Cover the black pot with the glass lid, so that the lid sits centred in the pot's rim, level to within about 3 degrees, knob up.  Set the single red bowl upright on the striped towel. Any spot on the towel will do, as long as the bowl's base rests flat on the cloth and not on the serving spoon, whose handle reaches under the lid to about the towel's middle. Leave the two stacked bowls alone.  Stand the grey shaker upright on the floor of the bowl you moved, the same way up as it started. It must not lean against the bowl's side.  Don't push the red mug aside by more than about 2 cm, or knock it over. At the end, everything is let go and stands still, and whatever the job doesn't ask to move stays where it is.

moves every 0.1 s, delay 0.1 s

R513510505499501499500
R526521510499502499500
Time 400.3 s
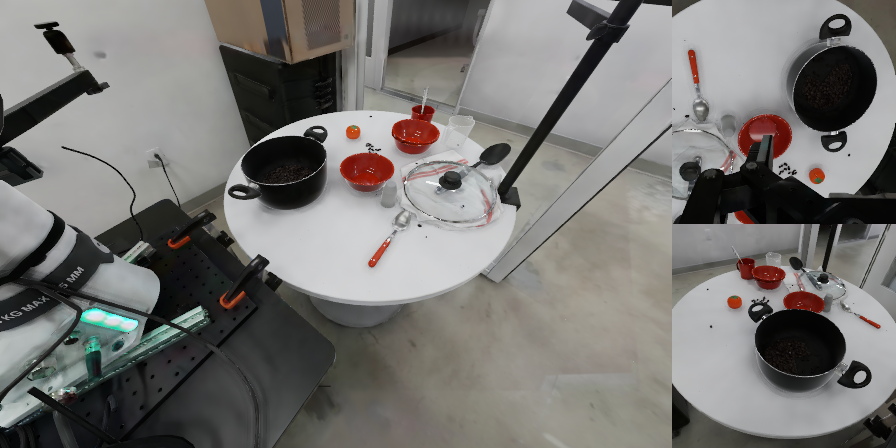C549 R483495339487596524423475559088e391431260

R546536518498504498500
R560548524497505497500
R570556529496505497500
R574558532496505497500
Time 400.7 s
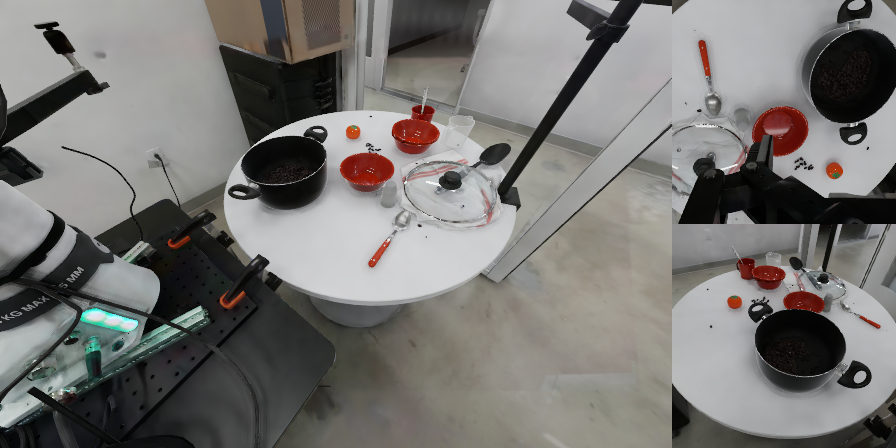C549 R496507343491597523426479564088e399428268

R577556534496504497495
R580554534496504497495
R581554534496504497495
R582554535496505497500
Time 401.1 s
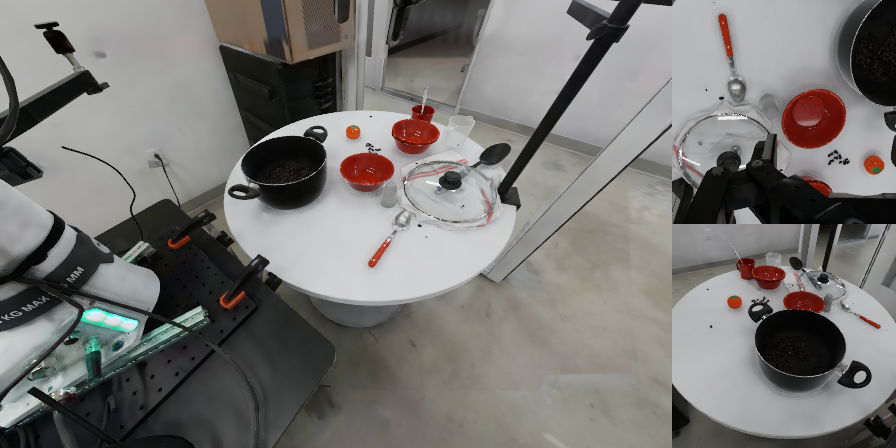C549 R515524351495598519429483569083e416426286

R583555535496505496500
R584555535496505496500
R584555535496504496500
R585556534496504495500
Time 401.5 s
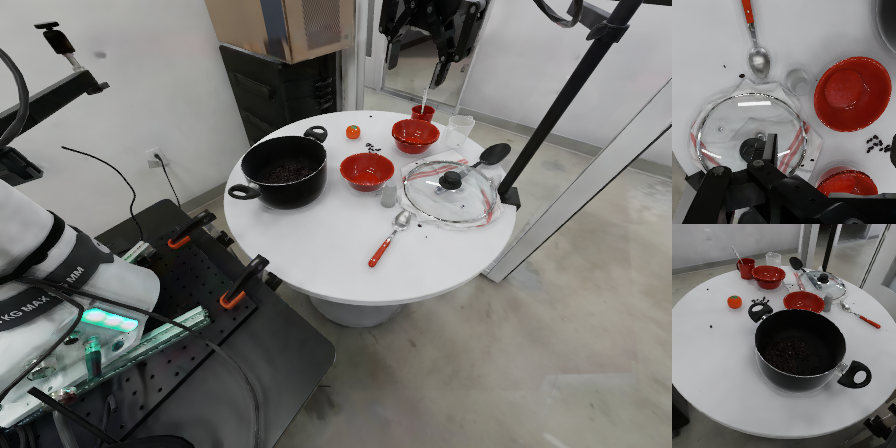C549 R535540359499599515434488574082e434432305

R586556534497504495494
R586557534497505495494
R582560534497505496500
R579564534497505495500
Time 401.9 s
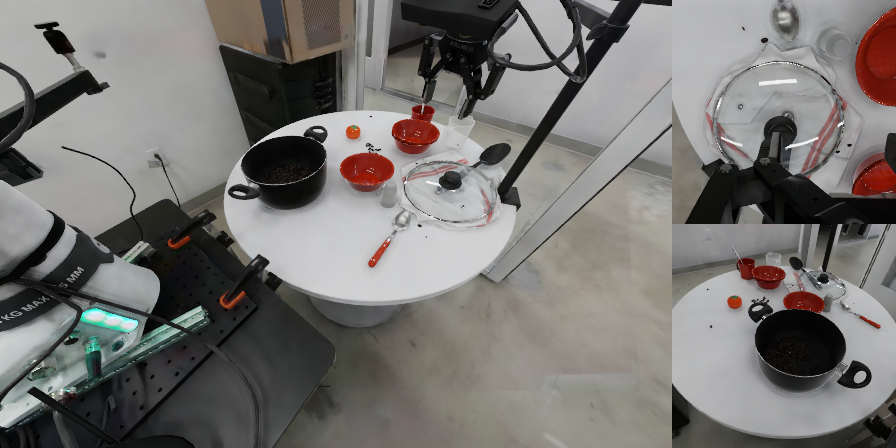C549 R556557367503599510437494577076e450447321

R568566531498505496500
R558566529499505496500
R543558524500504497500
R533549519501503498500
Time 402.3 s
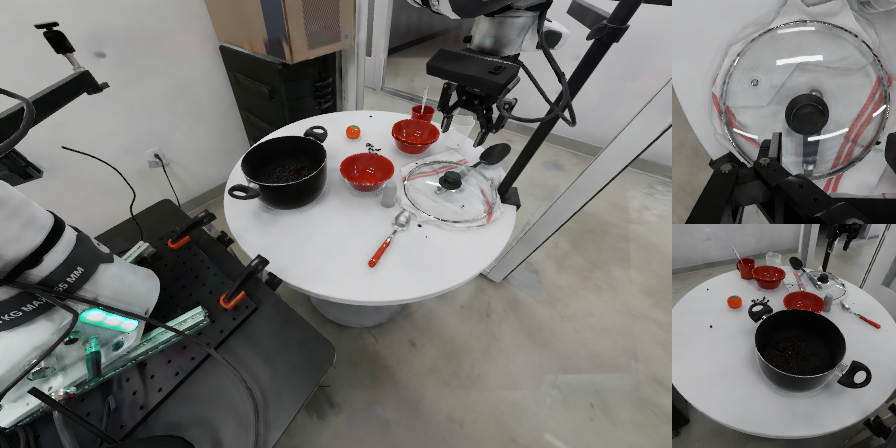C549 R571577372505600506440498580076e462465330

R523529515502502498500
R517512511502502498500
R513500509503501498500
R510494508503501498500
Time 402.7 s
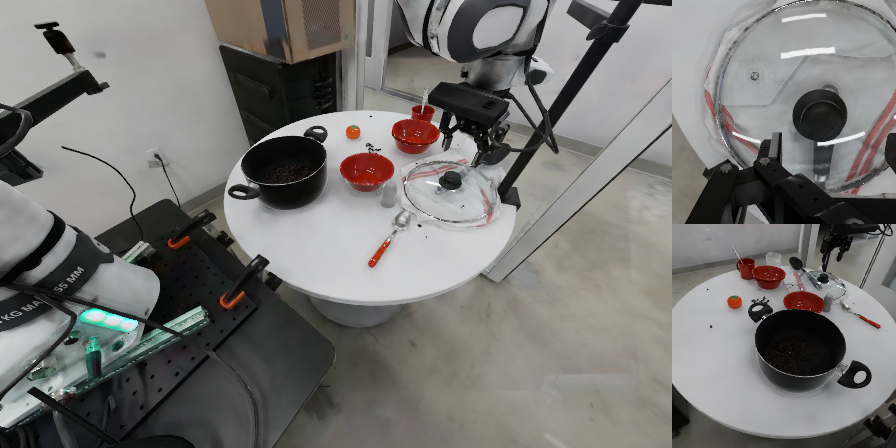C549 R575586374506600505440499580076e467475332

R508494507503501499500
R506496506503501499500
R504498505
R503500503
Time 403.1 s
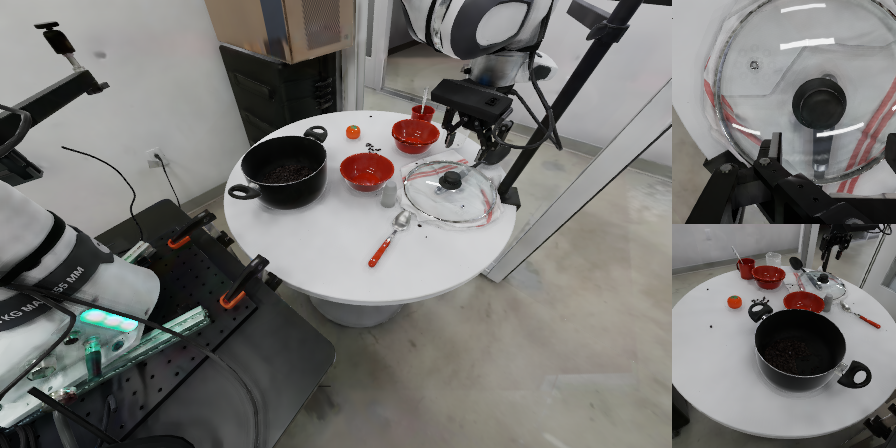C549 R576584376507599507441498580076e467475332

R501501502
R501502501
hold
hold
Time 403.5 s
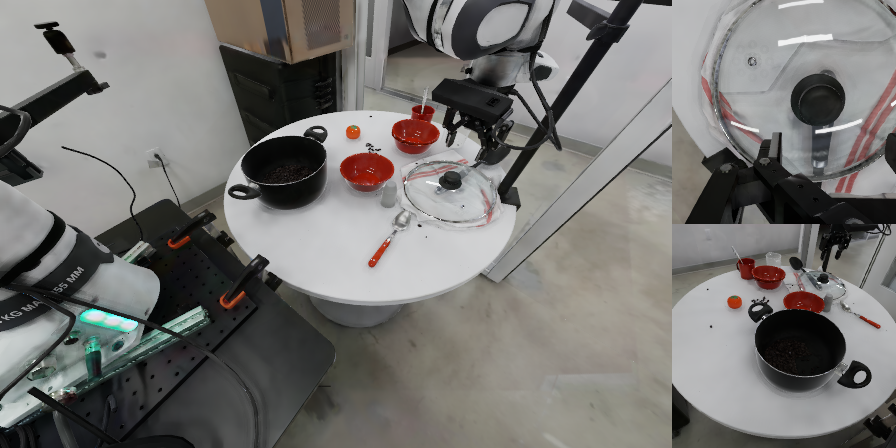C549 R577585376507599508441498581076e468476331

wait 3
R500514501
R500529503
R501543504
R502551505
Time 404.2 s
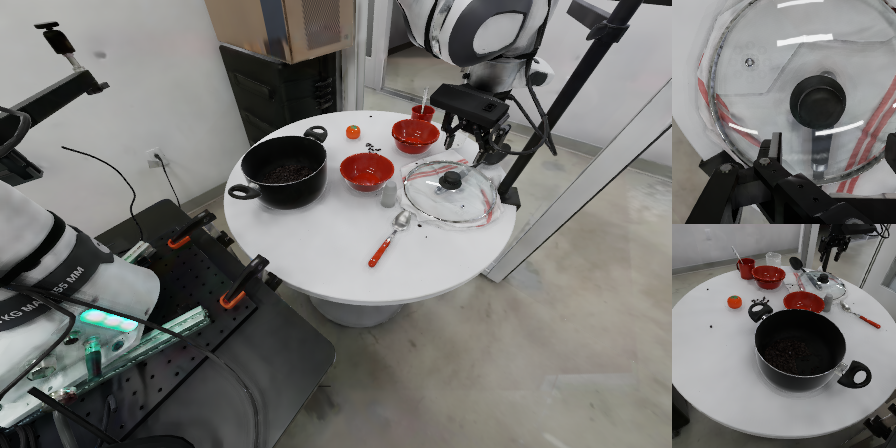C549 R576590377507599508441498581076e469479332

R504546504499500500494
R505537504500500500494
R506526504500500500495
R507519504
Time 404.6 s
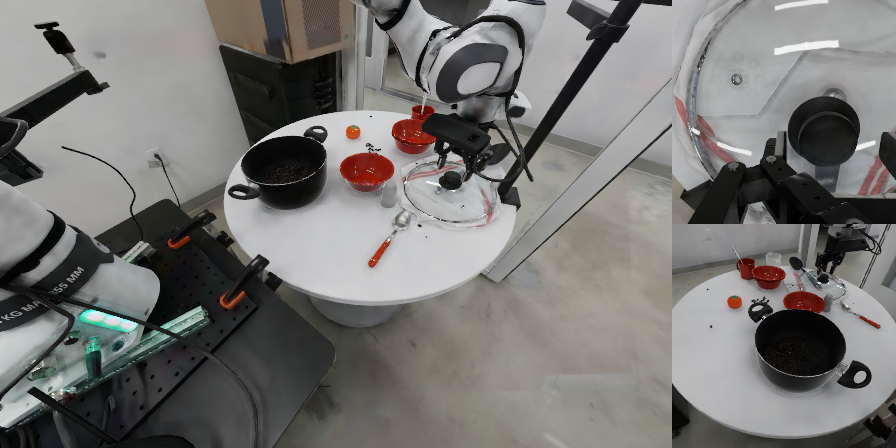C549 R576603377507600507441498580070e471487333

R506510503
R504505503
R502501502
R501500502
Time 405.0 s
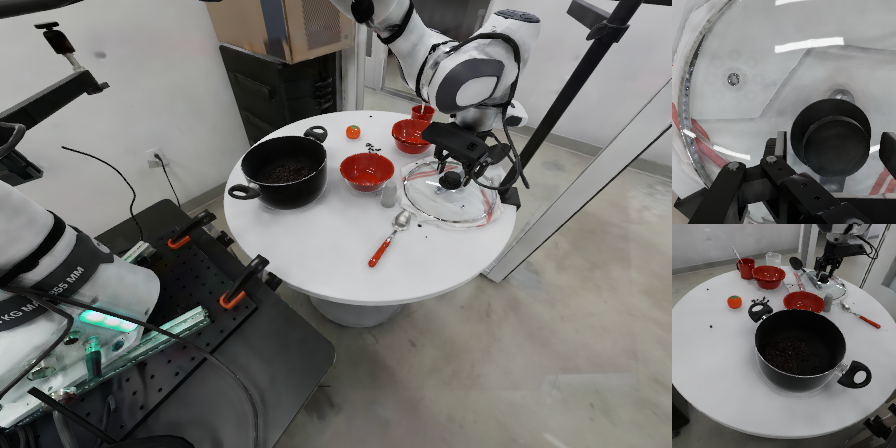C549 R577606378507599508441498580069e472491333

hold
hold
hold
hold
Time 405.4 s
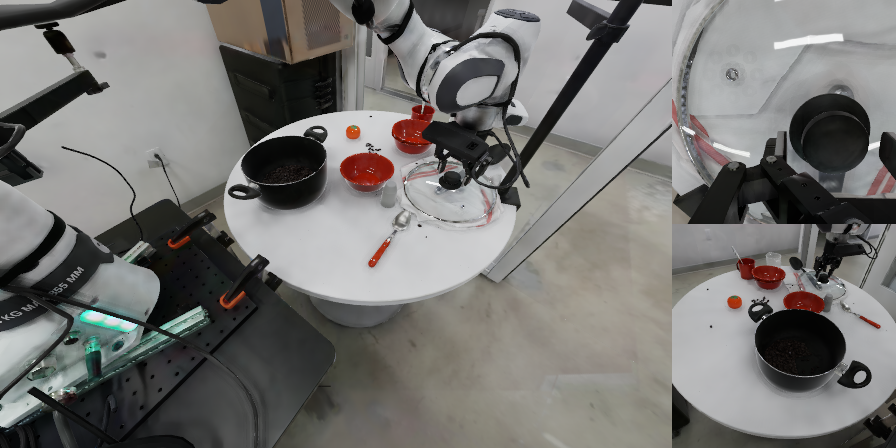C549 R578606378507599508441498581069e472491333

hold
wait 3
R499499500500500500460
R499499499500500500460
R499499499500500500460
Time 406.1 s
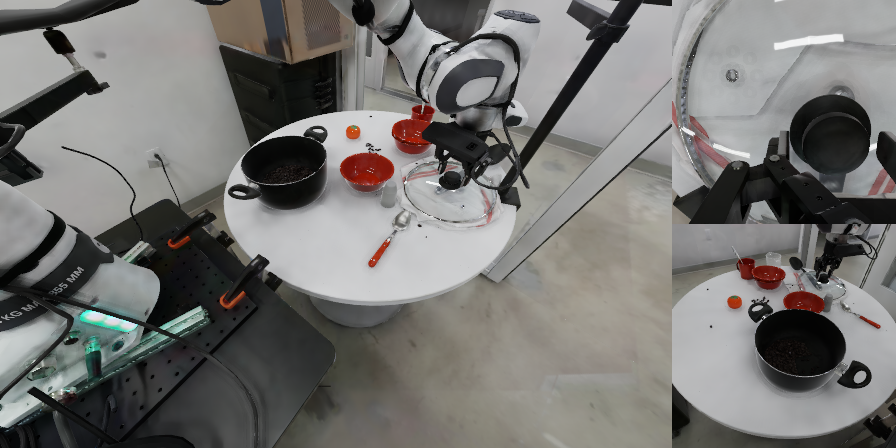C549 R578606378507599508441498581056e472491333

R499499499500500500460
R499499499500500500460
R499499500500500500460
R499499500500500500460
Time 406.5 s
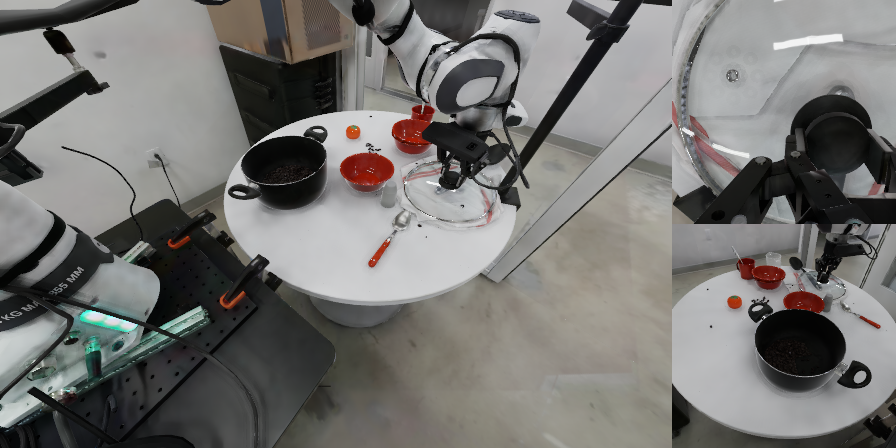C549 R578606378507599508441498581044e472491333

R499499500500500500460
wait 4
R498491499
R497483499
R494466499
R492449500
R488426500499499500490
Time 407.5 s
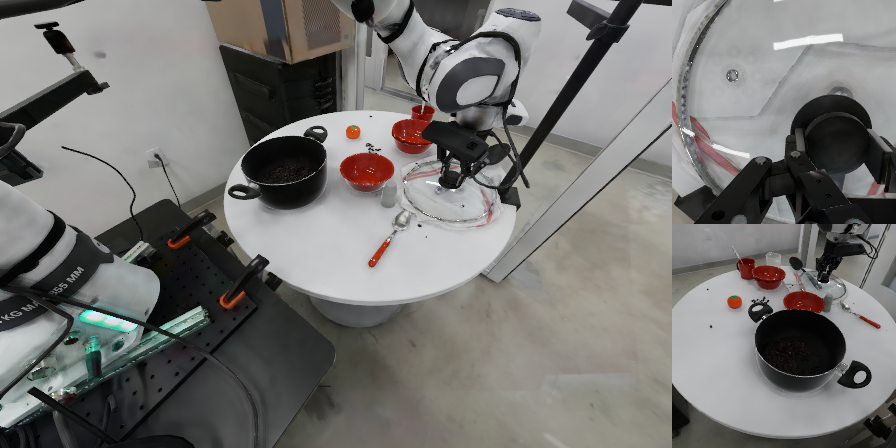C549 R577603378507599508441497581044e471488333

R485409499498497501490
R472404498497495501490
R459405497496494501490
R439424498496493501490
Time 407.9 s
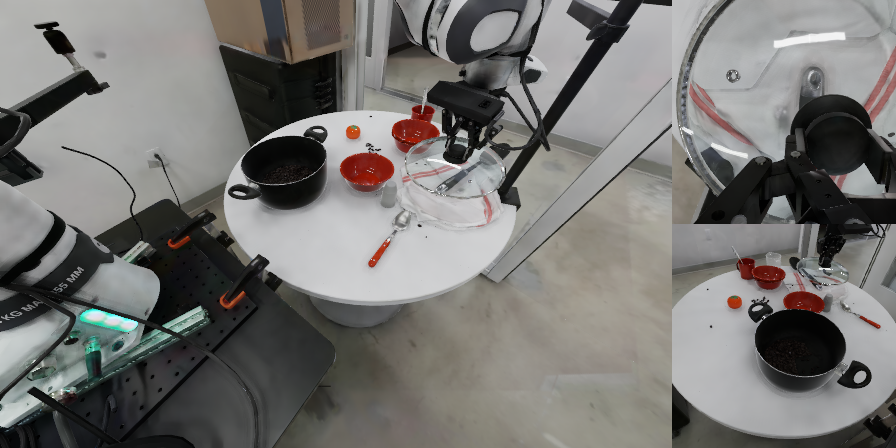C549 R574580381506599509439497579044e465473332

R422443499496493501490
R409465500496493501490
R404479500496494500490
R405486499497494499490
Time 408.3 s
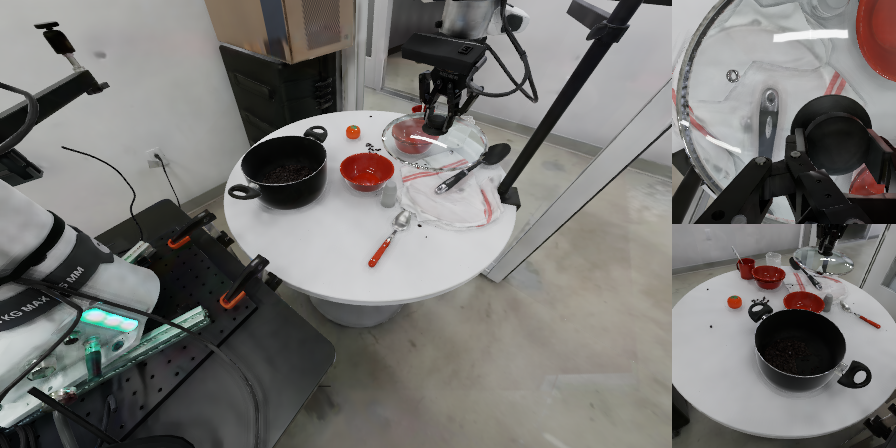C549 R551569385502600506433497575044e452456331

R407488499498494498490
R410487499498494498490
R412485500499494498490
R413485502499494498490
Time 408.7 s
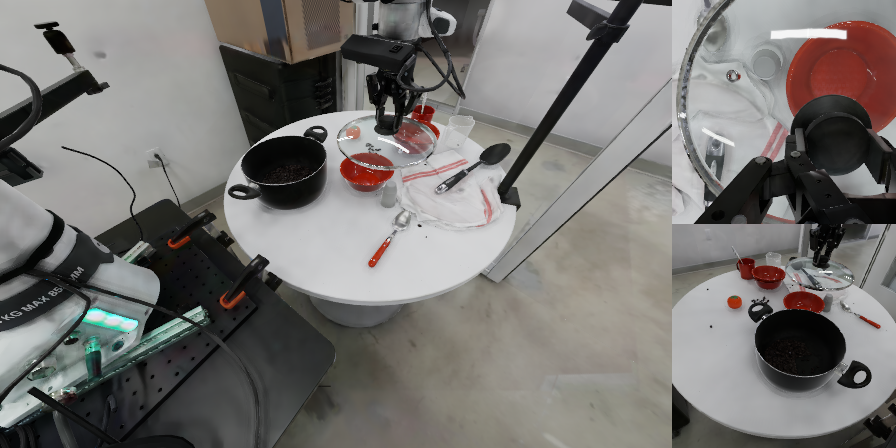C549 R523570388499600502429498570044e439444328

R415485503500494497490
R416488505500494497490
R417491507501494497490
R418495508501494498490
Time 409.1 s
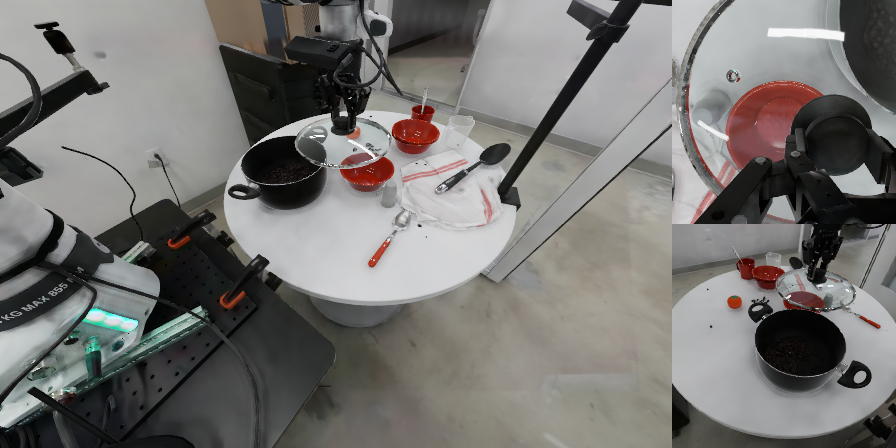C549 R497571390498600499425499566044e429437324

R420498509501494498490
R429499509501495497490
R437500509502496497490
R451498508503498497490
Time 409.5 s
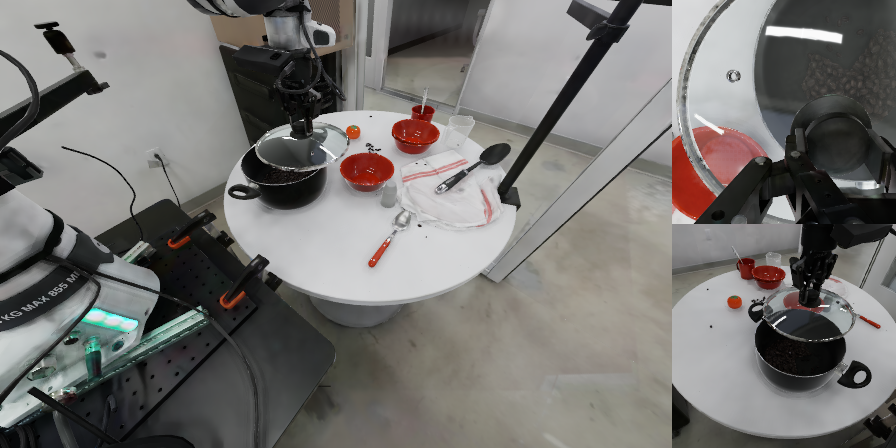C549 R471574393497600497421499561044e422433321

R461497508503499497490
R480493506503499497490
R494489506503500497490
R504487505503500497490
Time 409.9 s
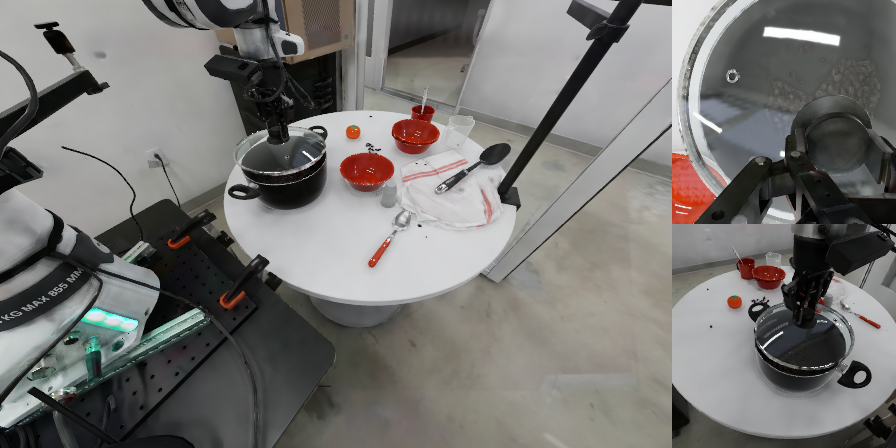C549 R460577394497600497420499560044e419433320

R508486506503500497490
R508486506503500497490
R508487505503500497490
R507488504503500497490
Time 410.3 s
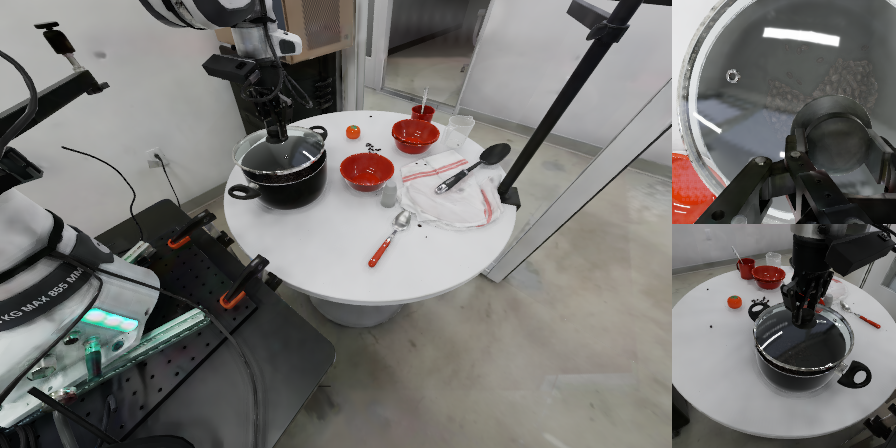C549 R460576395498600498420500561044e419432319

R505492502
R502496500
hold
hold
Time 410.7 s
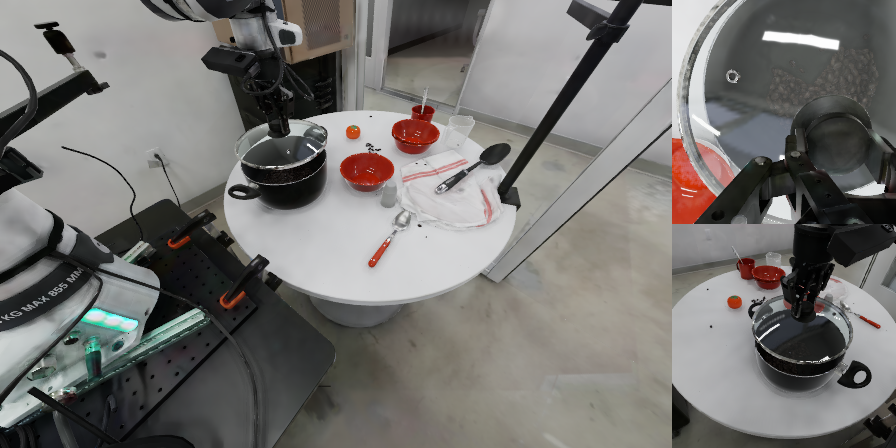C549 R462573395500600500420500561044e418431317

R500502501
R500502501
R500501502
R500501502
R500501502
R500501502
R500501502
R500501502
R501501501
R501501501
R501501501
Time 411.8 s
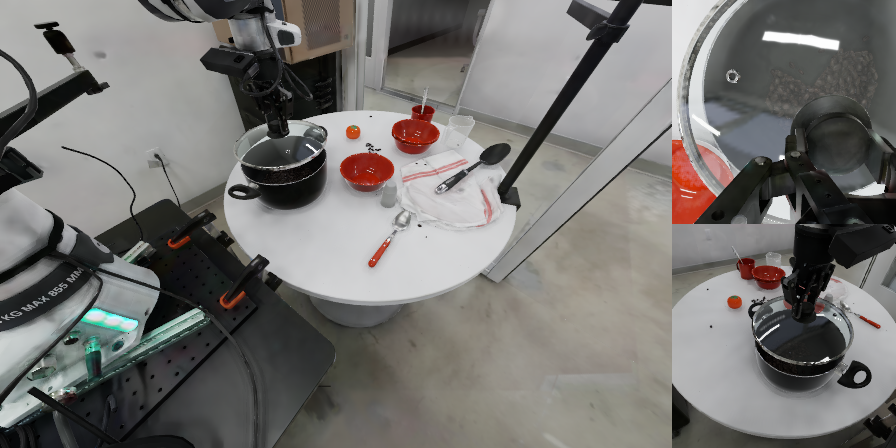C549 R461573395500600500420500560044e418432318

R500509500497500503490
R498516500494500505490
R498521500495500505490
R498523501496500505490
R498520501497499504490
R498517502499499504490
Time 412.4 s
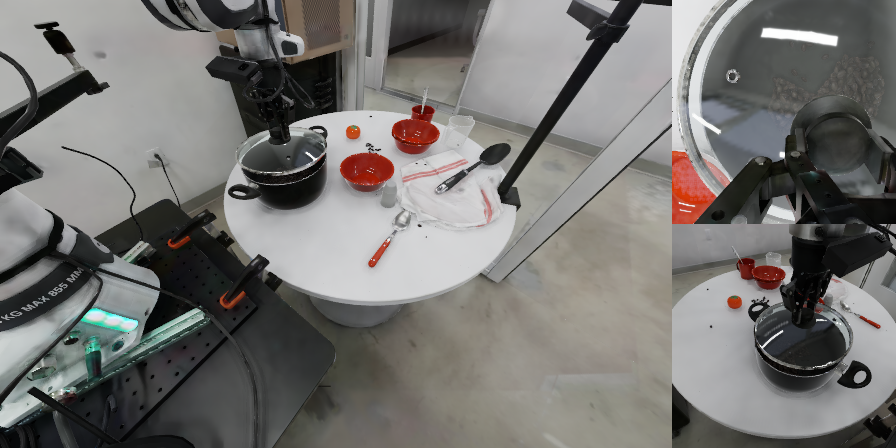C549 R461579394498600496421501561044e419434322

R498513503500499503490
R499510503501499503490
R499508504501498503490
R500506504501498503490
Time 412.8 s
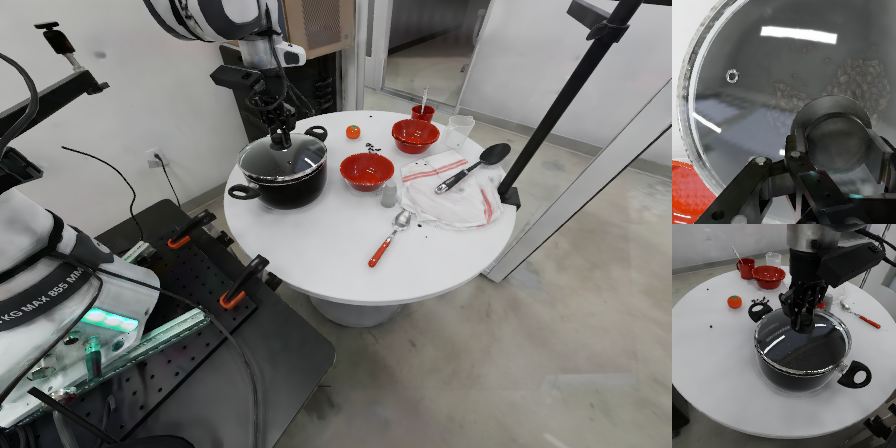C549 R461582394498600495421502562044e420435325

R501505505501498502490
R501504505
R501504505502499502490
R500504504503499501490
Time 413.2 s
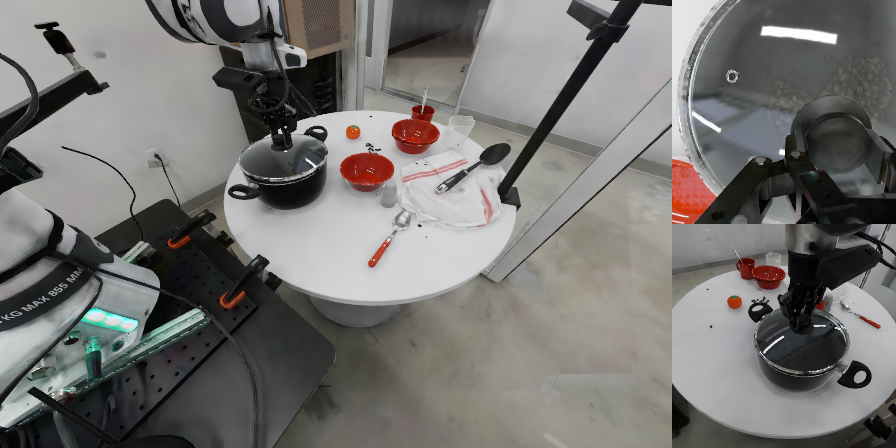C549 R462583395498600495421502561044e420436326

R500505503504499501490
R500506502504499500490
R499506500504499500490
R499505499504499500490
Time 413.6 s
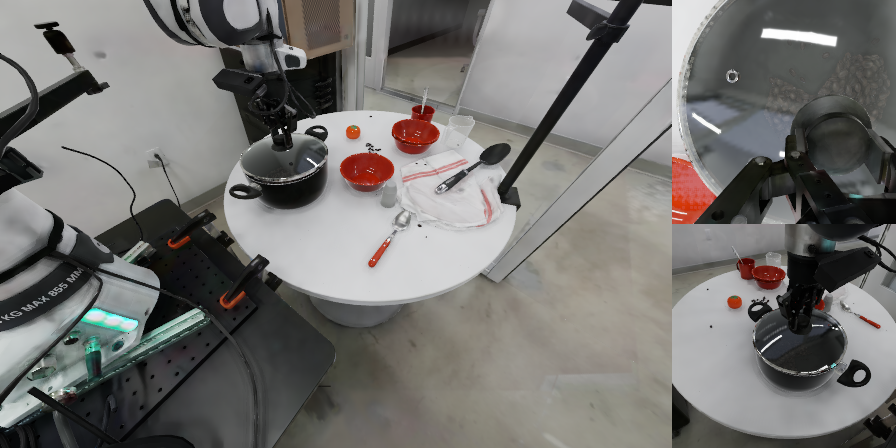C549 R462583396499600497421501561044e420436326

R498505498503499501490
R498504498
R498503498
R498503498
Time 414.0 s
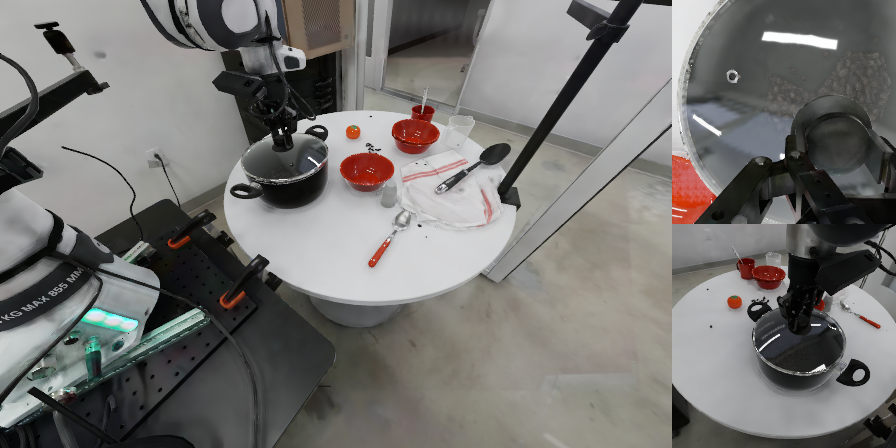C549 R462584396500600498421501561044e420436326

R498503498
R498503498
R498502498
R498501498
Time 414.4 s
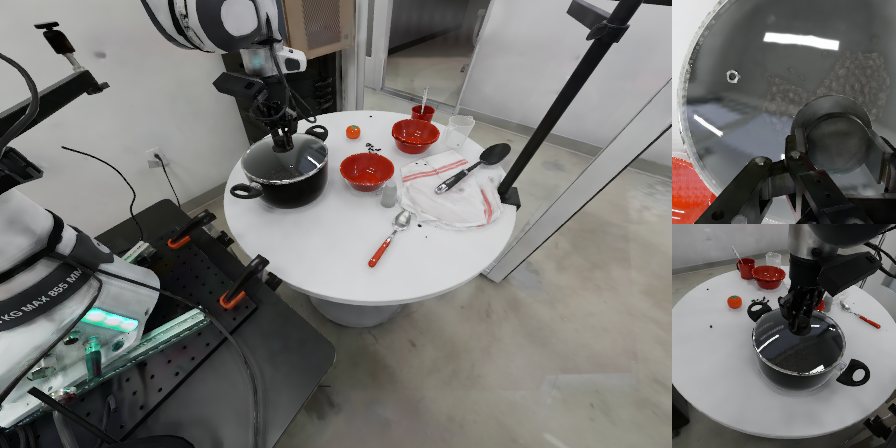C549 R462584396499600500421499561044e420436326

R498501498
R498501499
R498501499
R499501499
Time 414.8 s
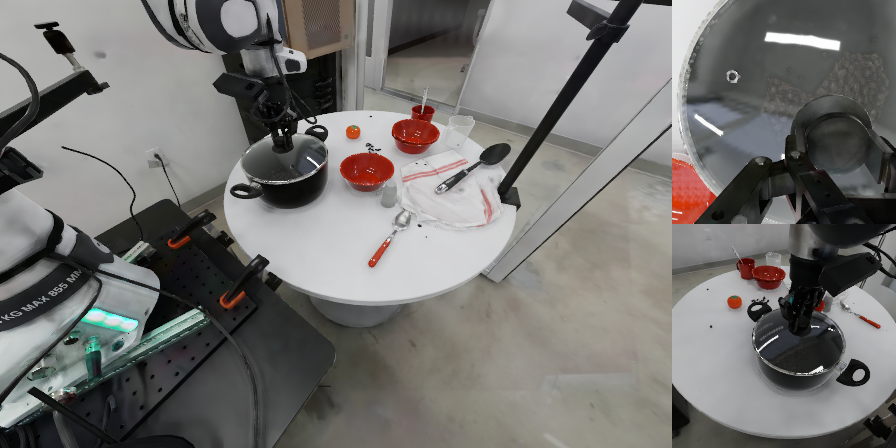C549 R462584396499600500421499561044e421436326

R499501499
R499501499
R499501499
R499501499
R499501499
R499501499
R499501499499500500522
R499501499499500500522
R499500499499500500522
R499500499500500500515
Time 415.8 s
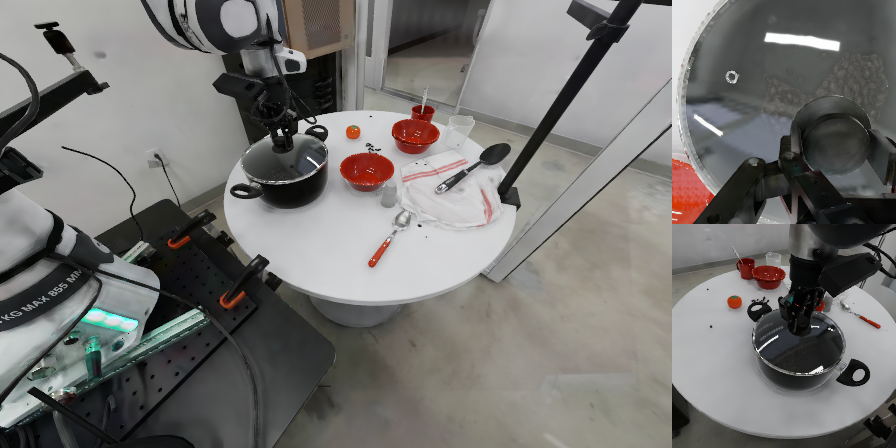C549 R461584396499600500420499561060e421436326

R501500499500500500506
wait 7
R501484499
R501468499
R518455498502497503500
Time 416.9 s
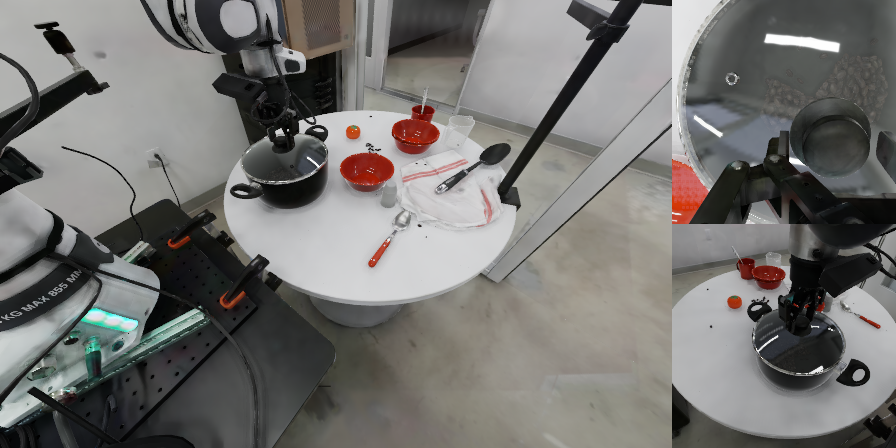C549 R462583395498600500421499561066e421435324

R534447497503494506500
R557464495505492508495
R573484494505491510495
R581505494505491510494
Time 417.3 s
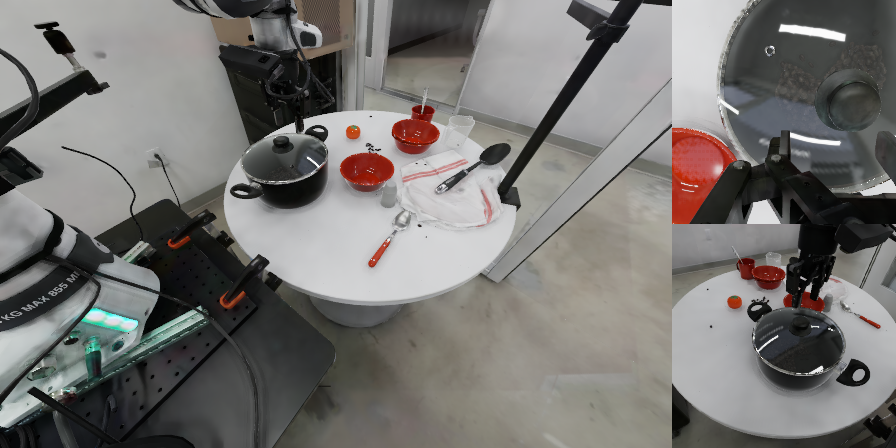C549 R474571393492600504417491555061e424433319

R584518497505490510500
R586526502504490510494
R586529505504490510500
R587529508505490511493
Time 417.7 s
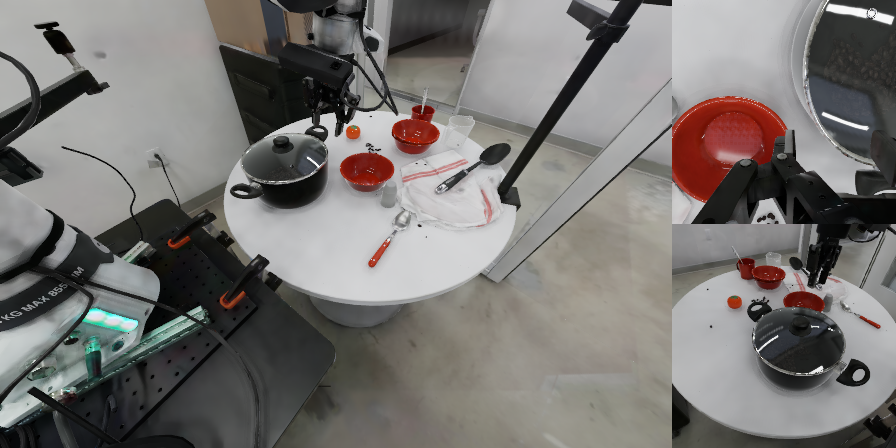C549 R499574388482598508414480547054e436440323

R587529509505490511500
R588529510506489511500
R588530510506490511500
R581533512505491510500
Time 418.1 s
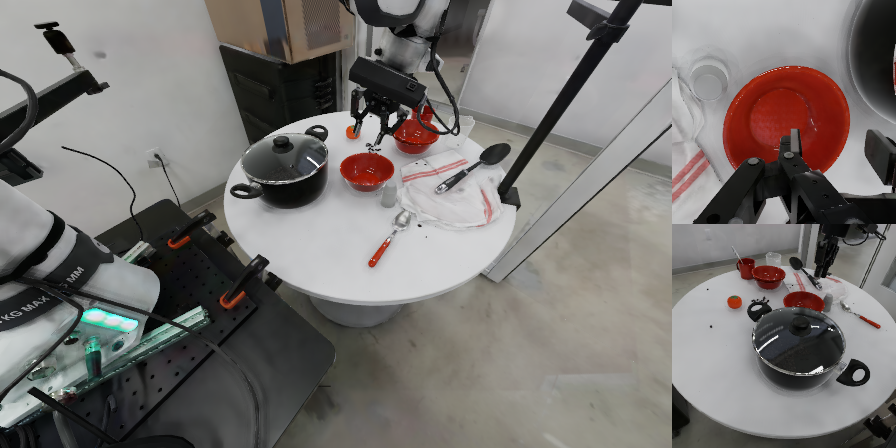C549 R523579386471595511413469538051e453454328

R574537512505492509500
R554541515503494506500
R537544516502496503500
R520534516501498502500
